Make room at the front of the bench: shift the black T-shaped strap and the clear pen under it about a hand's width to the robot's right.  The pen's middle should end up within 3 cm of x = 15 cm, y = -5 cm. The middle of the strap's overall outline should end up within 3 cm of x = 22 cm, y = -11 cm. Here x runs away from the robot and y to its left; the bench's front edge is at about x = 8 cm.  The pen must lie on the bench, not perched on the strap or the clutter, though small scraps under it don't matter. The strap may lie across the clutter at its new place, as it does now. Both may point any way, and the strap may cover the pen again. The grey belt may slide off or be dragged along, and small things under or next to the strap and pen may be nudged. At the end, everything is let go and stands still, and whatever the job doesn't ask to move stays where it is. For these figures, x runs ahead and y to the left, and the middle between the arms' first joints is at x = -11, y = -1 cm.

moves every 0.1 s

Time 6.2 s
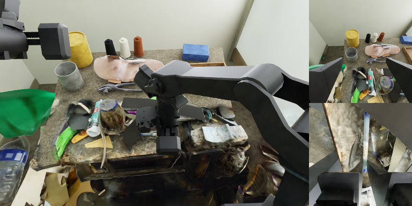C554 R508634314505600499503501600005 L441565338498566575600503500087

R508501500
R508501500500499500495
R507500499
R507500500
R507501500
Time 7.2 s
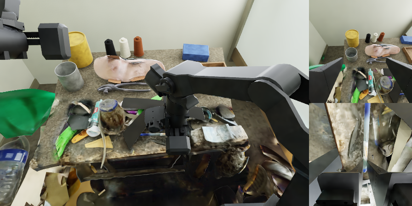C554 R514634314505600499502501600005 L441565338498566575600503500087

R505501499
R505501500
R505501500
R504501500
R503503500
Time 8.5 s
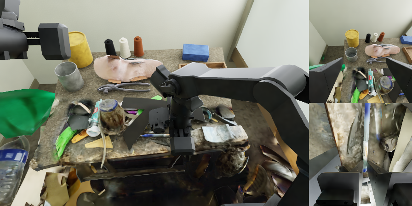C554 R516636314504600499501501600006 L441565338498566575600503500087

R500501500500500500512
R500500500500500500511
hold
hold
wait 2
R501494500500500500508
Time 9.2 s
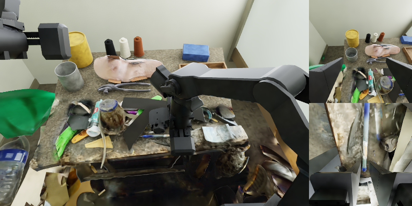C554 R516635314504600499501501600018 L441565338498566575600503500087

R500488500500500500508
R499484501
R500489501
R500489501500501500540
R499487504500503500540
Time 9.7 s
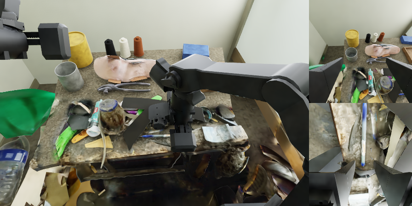C554 R516630314504600499502501600048 L441565338498566575600503500087

R499484504500504500532
R499490503501502500511
R499492504500502500500
R499490508500504500500
R499492506500503500500
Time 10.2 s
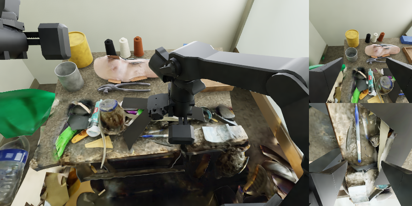C554 R516624317504600499508501600069 L441565338498566575600503500087

R500498502
hold
hold
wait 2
R498499506500501500500
R495496517500503500500
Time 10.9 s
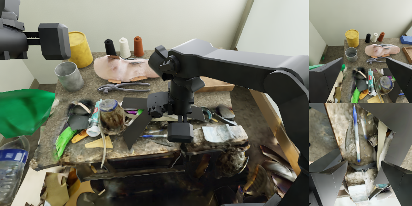C554 R515624319505600499509501600069 L441565338498566575600503500087

R492494531500505500500
R493494539501506500500
R493496540501506500500
R495498535500506500500
R498499523500504500500
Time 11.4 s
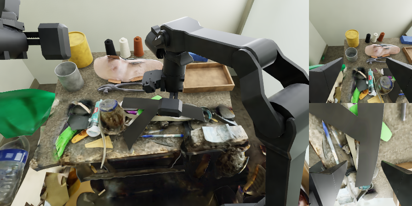C554 R512622336505600499519501598069 L441565338498566575600503500087

R500500509
R499500502
hold
hold
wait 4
R501506501
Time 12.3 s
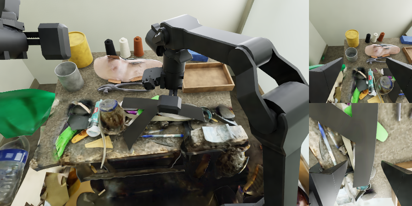C554 R512623338505600499519501598069 L441565338498566575600503500087

R501511500
R500512500
R499510500
R500509500
R500509501
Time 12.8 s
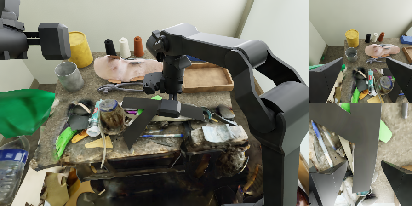C554 R512628338505600499519501598069 L441565338498566575600503500087

R500509500
R500506500
R500506500
R499506500
R500506499
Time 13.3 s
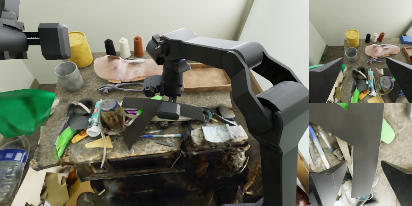C554 R512631338505600499520501598069 L441565338498566575600503500087

R500505500
R500504500
R500503500
R500503499499499500495
R500501499499499500495
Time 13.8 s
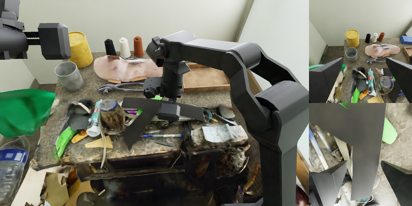C554 R512632338505600498519501598064 L441565338498566575600503500087

R500500500500500500490
R500500500500500500490
R500500500500500500490
R500500500500500500490
R500500500500500500495
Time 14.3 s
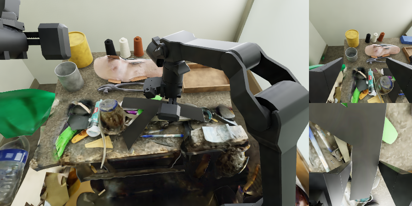C554 R512632338505600498519501598052 L441565338498566575600503500087

R500500500500500500490
R500500500500500500490
R500500500500500500495
R500500500500500500490
R500500500500500500495
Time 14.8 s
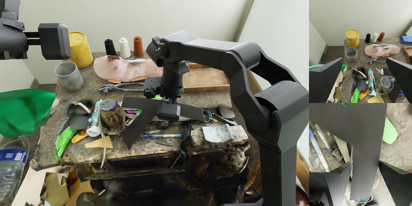C554 R512632338505600498519501598050 L441565338498566575600503500087

R500500500500500500495
R500497500500500500495
R500494500500500500505
R500491500
R500489500
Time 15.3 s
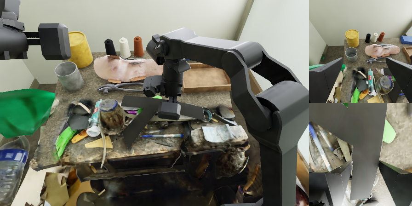C554 R512630338505600498519501598050 L441565338498566575600503500087

R499493500
R500497501
hold
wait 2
R505499501499500500500
R511498503498500500500
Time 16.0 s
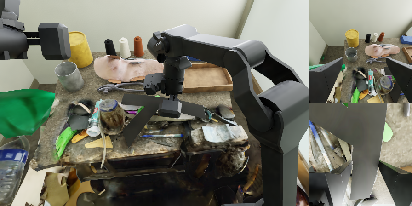C554 R513628339505600498519501598050 L441565338498566575600503500087

R515498503497500500500
R512499503497500500500
R512500503497500500500
R511501503497500500500
R512500503
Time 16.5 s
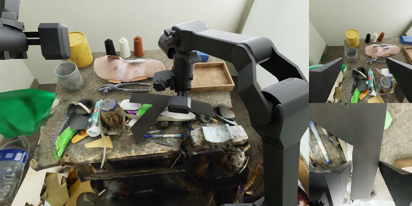C554 R520628340505600492519507598050 L441565338498566575600503500087

R511501503498500500500
R510500503498500500500
R509500502
R507500501498500500500
R505502501
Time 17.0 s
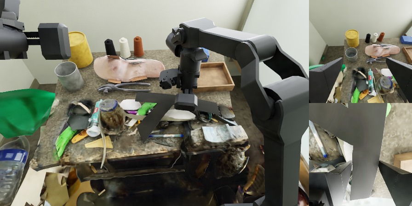C554 R524628341505599489519510598050 L441565338498566575600503500087

R505502501498500500500
R505503501
R504503501
R504503501
R504502501499500500500
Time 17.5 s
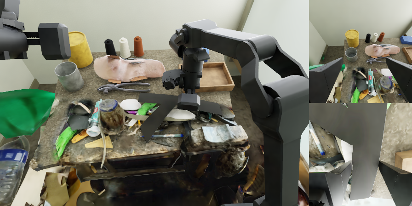C554 R526630341505599488519511597050 L441565338498566575600503500087

R504502501
R504502501
R503502501499500500500
R502503500
R502503500
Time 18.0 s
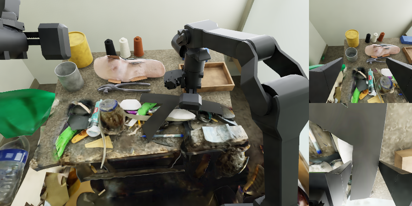C554 R528631342505599487519512597050 L441565338498566575600503500087

R501504500
R501503500
R500503499
R501503500
R500503500
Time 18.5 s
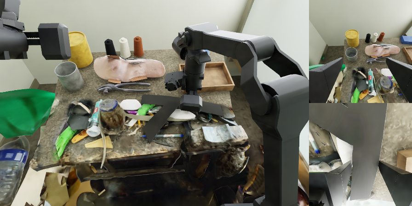C554 R528633342505599486519513597050 L441565338498566575600503500087

hold
hold
hold
hold
R500500499499500500517
R500499500499500500517
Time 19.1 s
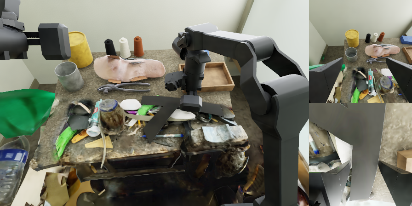C554 R528633342505599486519513597062 L441565338498566575600503500087

R501499500500500500510
hold
hold
hold
hold
R500495499
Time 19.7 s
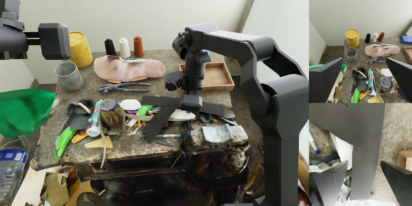C554 R528633342505599486519513597066 L441565338498566575600503500087

R499489500
R500485501
R501486500
R500486500
R501486500
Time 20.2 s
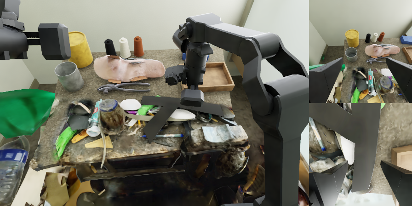C554 R528626342505599486519513597066 L441565338498566575600503500087

R501485500
R501484500
R501484500
R501486500
R502487500
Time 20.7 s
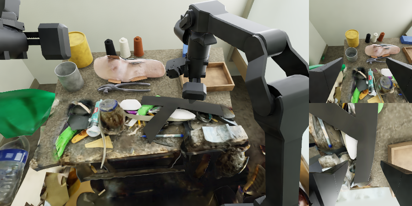C554 R528619342505599486519512597066 L441565338498566575600503500087

R503485500
R504485500
R502489500
R501495500
hold
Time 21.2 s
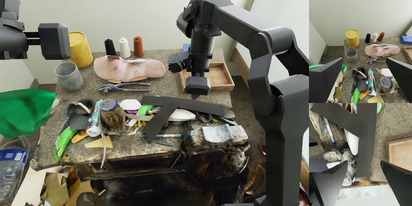C554 R529614342505599486519513597066 L441565338498566575600503500087

hold
hold
hold
hold
hold
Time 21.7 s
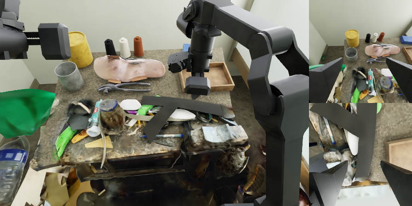C554 R529614342505599486519513597066 L441565338498566575600503500087

hold
hold
hold
hold
hold
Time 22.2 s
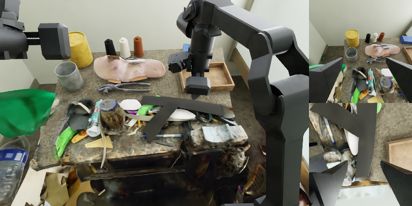C554 R530614342505599486519513597066 L441565338498566575600503500087

hold
hold
hold
hold
hold
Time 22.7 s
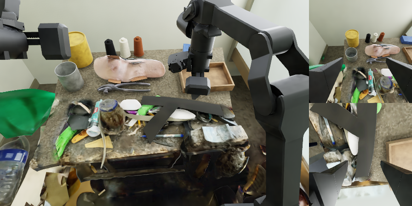C554 R530614342505599486519513597066 L441565338498566575600503500087

done
